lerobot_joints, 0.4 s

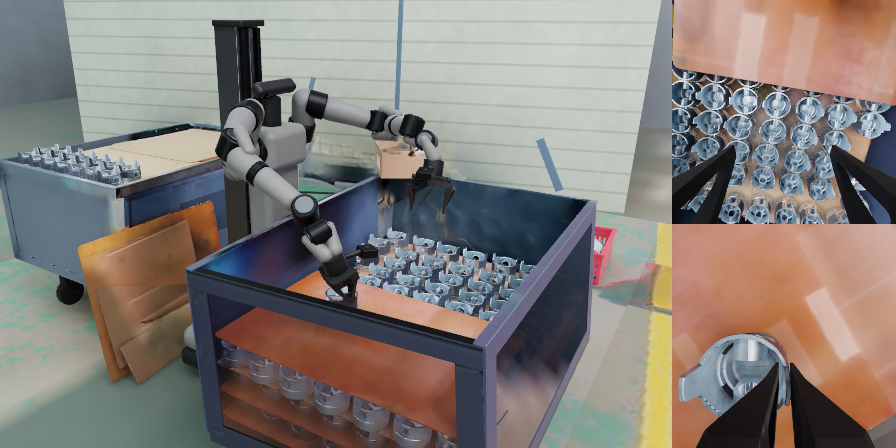R joints -73 54 -80 -64 40 15 -54, 501 -350 191, 19 33 -92, 85 -53 -1, 10. L joints -71 22 -49 -85 4 59 -77, 540 3 335, 6 -32 -95, -98 -19 0, 89. Camera 1200 -1469 866, -52 78 -34, 83 55 0
{"right_j1.pos": -72.5, "right_j2.pos": 53.9, "right_j3.pos": -79.7, "right_j4.pos": -63.9, "right_j5.pos": 40.2, "right_j6.pos": 15.4, "right_j7.pos": -54.4, "right_grip.pos": 11, "left_j1.pos": -71.4, "left_j2.pos": 21.8, "left_j3.pos": -48.8, "left_j4.pos": -85.3, "left_j5.pos": 4.0, "left_j6.pos": 59.3, "left_j7.pos": -76.8, "left_grip.pos": 98}

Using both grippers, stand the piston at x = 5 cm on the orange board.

{"right_j1.pos": -66.2, "right_j2.pos": 51.2, "right_j3.pos": -78.1, "right_j4.pos": -58.6, "right_j5.pos": 38.2, "right_j6.pos": 11.2, "right_j7.pos": -52.0, "right_grip.pos": 0, "left_j1.pos": -71.3, "left_j2.pos": 22.0, "left_j3.pos": -49.0, "left_j4.pos": -85.8, "left_j5.pos": 3.9, "left_j6.pos": 58.8, "left_j7.pos": -76.9, "left_grip.pos": 100}
